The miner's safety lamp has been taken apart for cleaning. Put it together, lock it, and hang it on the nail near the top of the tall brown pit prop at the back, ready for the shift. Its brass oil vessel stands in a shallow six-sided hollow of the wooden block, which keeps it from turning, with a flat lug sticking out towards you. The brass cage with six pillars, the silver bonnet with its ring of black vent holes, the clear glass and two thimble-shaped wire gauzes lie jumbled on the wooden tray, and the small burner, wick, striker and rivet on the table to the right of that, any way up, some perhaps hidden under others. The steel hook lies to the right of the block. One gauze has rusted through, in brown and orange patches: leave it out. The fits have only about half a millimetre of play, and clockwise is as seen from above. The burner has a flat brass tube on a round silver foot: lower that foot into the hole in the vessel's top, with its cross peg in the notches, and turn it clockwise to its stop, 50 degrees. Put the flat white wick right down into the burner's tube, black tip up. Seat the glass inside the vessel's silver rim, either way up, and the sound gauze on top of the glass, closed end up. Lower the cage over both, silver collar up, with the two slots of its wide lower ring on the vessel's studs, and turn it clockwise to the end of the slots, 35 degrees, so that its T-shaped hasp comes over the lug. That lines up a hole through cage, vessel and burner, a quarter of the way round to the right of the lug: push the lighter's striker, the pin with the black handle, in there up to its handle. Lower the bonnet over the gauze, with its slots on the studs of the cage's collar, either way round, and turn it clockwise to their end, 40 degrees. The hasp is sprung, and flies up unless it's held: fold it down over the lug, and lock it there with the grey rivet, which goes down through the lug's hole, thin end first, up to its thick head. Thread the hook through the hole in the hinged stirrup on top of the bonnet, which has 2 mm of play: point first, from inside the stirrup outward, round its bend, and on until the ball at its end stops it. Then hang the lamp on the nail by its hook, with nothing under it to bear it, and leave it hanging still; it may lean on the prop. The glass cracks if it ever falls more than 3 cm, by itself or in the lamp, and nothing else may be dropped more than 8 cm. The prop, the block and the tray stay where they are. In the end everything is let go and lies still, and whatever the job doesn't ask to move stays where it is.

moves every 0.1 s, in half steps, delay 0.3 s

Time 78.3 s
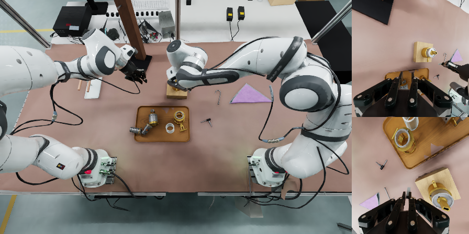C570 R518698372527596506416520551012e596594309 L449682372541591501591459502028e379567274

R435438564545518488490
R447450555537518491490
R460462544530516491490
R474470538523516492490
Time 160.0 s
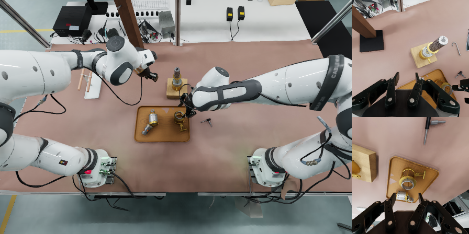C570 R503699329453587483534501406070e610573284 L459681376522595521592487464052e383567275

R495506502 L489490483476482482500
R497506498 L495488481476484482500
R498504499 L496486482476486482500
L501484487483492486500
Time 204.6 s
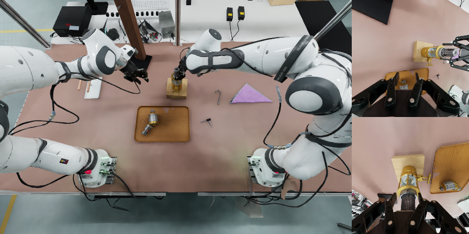C570 R496690391450586506487499401068e602587305 L449682372541591500591459501052e380567274

R509470496
R514462496
R517456494
R520456493
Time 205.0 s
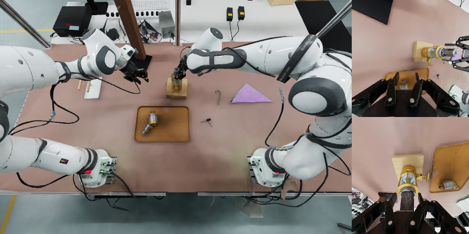C570 R497687390450586507487500401068e602586304 L449682372541591500591459501052e380567274

R521456491
R521456491
R520458493
R531472476502486497500
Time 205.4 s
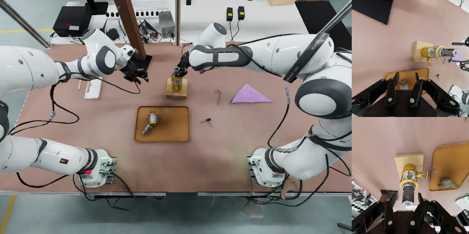C570 R499679390449586508487502401068e605583301 L449682372541591500591459501052e380567274

R540488461509470496500
R549508445514458496500
R552520435516452495500
R551528432518450496500
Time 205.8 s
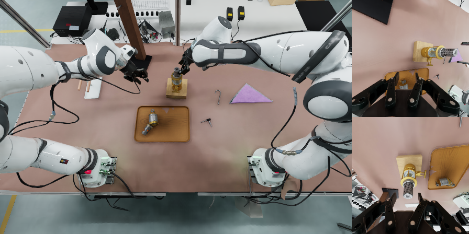C570 R501674389449586508491503401068e607580298 L449682372541591500591459501052e380567274

R548530433521450496500
R532520454539426496500
R518508476555404496500
R505500491547420498500
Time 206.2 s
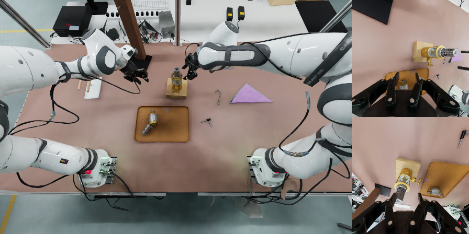C570 R509677379450586502518513403068e612576293 L449682372541591500591459501052e380567274

R499496502551410499493
R495496504558396498493
R494496506566384500490
R493496508551410499500
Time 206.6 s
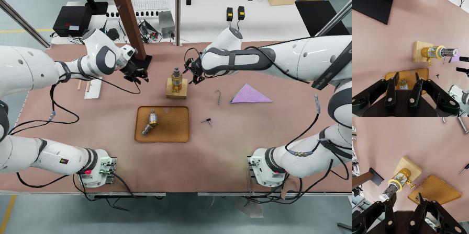C570 R512679375451587502554532422068e614574290 L449682372541591500591459501052e380567274

R493496508555406501500
R504508489546420500500
R516518472538428501500
R527528455530440500494
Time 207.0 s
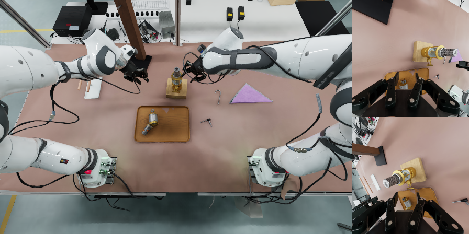C570 R513679375451587502583548471057e615574291 L449682372541591500591459501052e380567274

R534528448526446498494
R538526443525450500491
R538524443525450500500
R538524443524452502493
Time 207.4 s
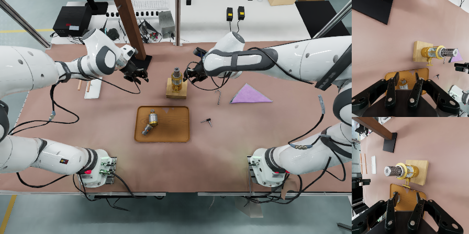C570 R515683371450587500586550512054e616573290 L449682372541591500591459501052e380567274

R537524445524452502500
R535526446524450502494
R534526448524450502500
R532526447526450503494
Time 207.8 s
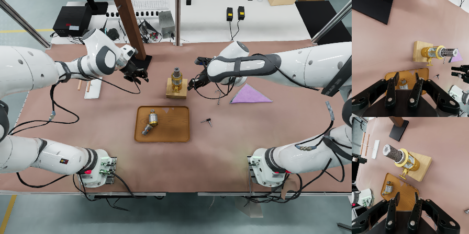C570 R522689360450587497578546543044e618571285 L449682372541591500591459501052e380567274

R529526448526450503500
R529528448526450503493
R526528448525450505500
R525528450525450505493
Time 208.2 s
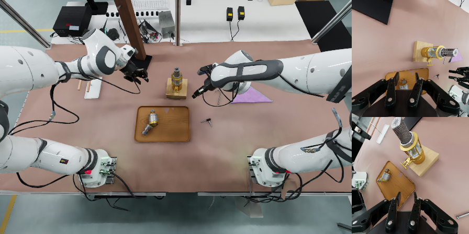C570 R528696352451587494563540567038e619570281 L449682372541591500591459501052e380567274

R525530450525450505500
R524530452522450505494
R522532453522450505500
R519532453524450506494
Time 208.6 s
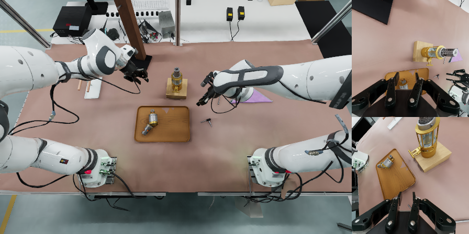C570 R534702344451587492545533583032e619569279 L449682372541591500591459501052e380567274

R516534454524450506500
R514536455523450508500
R510540457523450508500
R499526472517464507500
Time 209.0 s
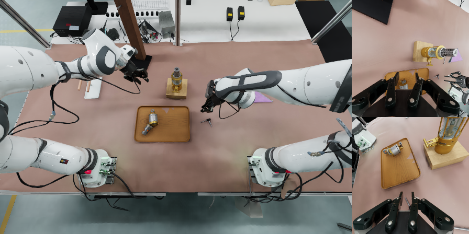C570 R540710335452587489519522596024e619569278 L449682372541591500591459501052e380567274

R494528478515466506500
R487528482512468507500
R485532482511468509500
R479528488506478506500
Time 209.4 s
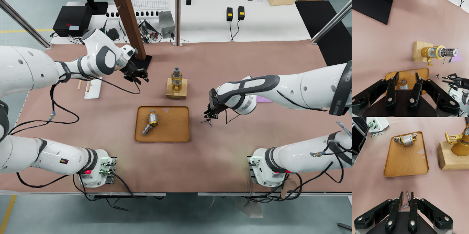C570 R545715329453587488498512599024e619569278 L449682372541591500591459501052e380567274

R476528494503480506500
R471526498503482506500
R469524499505482507500
R468522500503484506500
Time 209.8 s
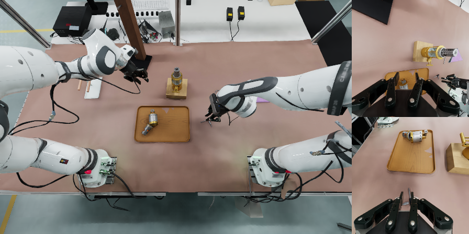C570 R547719326453587488486506599024e619570279 L449682372541591500591459501052e380567274

R465522501503486506500
R464520503502486508500
R461520504502486508500
R460514505501490507500
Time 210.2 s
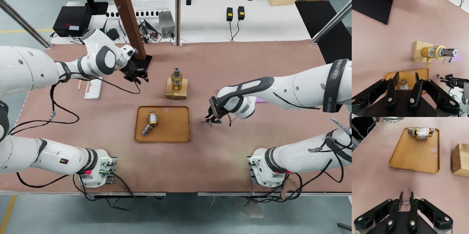C570 R548722325454588487478503597024e618571282 L449682372541591500591459501052e380567274

R458508509501494507500
R457502512498496508500
R457500512498498508500
R458498513498498508500
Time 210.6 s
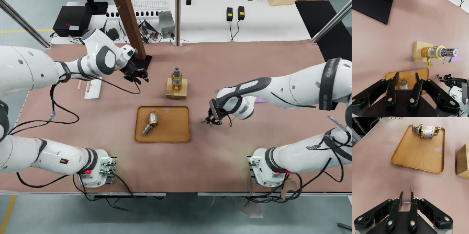C570 R549725323454588486472501596024e617571285 L449682372541591500591459501052e380567274

R459498512498498508500
R465500510497498505500
R476502507
R486504504
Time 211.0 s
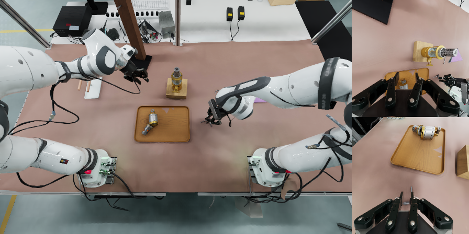C570 R547725324453587486471500596024e617572286 L449682372541591500591459501052e380567274

R497504501
R504502500
R507498499
R507496499
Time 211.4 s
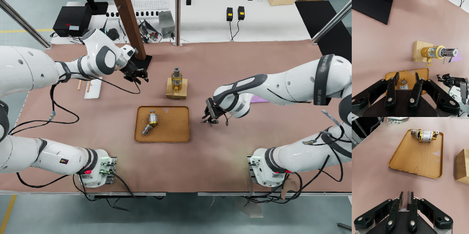C570 R543725325451586485471501596024e616573289 L449682372541591500591459501052e380567274

R505496498
R505496498
R506496497
R506496497
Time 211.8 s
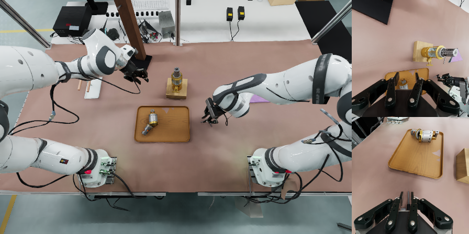C570 R543726325451586484471501596024e616574290 L449682372541591500591459501052e380567274

R505496496
R505496496
R514494499
R521492503
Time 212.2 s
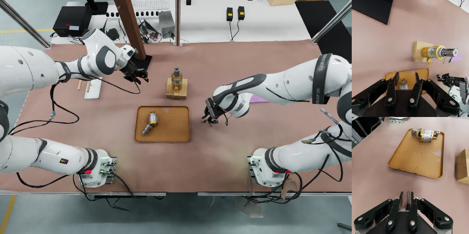C570 R543726325452586484470500595024e616573290 L449682372541591500591459501052e380567274

R526490503
R527488506
R523488504
R522488501
R521486500
R516488500
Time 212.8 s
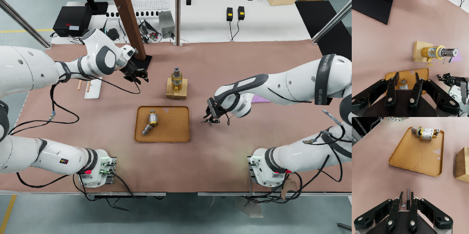C570 R547725326453587486470499595024e617573288 L449682372541591500591459501052e380567274

R511490497
R505490496
R503492495
R500492496
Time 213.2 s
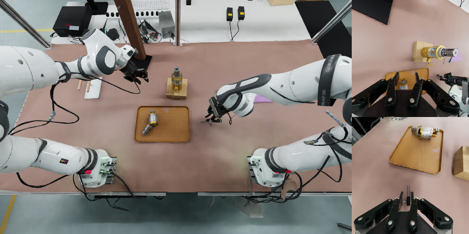C570 R549725327453587486470499596024e618572287 L449682372541591500591459501052e380567274

R500492496
R501494498
R501496498
hold
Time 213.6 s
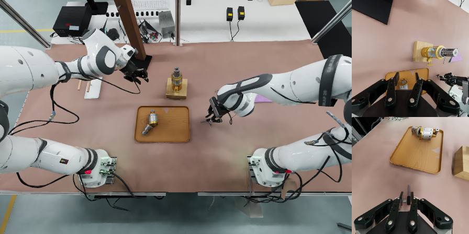C570 R549724327452587485470500595024e618572286 L449682372541591500591459501052e380567274

hold
hold
hold
hold
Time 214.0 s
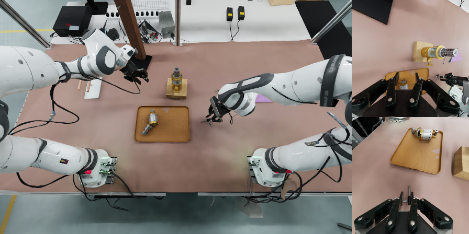C570 R550724326452586485471501596024e618572286 L449682372541591500591459501052e380567274

R496512500
R494524499
R491534500503498499500
R489542499
R487546499
R484546500
R482542504
R479534509
R479526509
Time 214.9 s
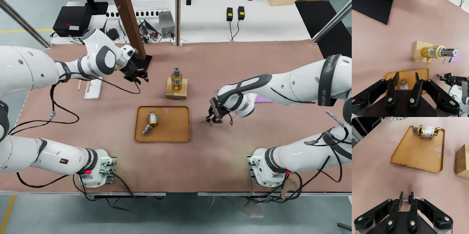C570 R551726325454587484470501595024e618572288 L449682372541591500591459501052e380567274

R479522509
R481520510
R481522510
R483526506
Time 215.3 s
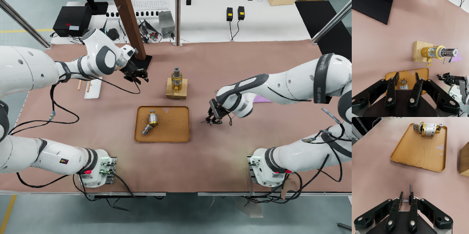C570 R550728325454587484469502595024e617574291 L449682372541591500591459501052e380567274

R486528501
R489526499
R492522498
R492518498
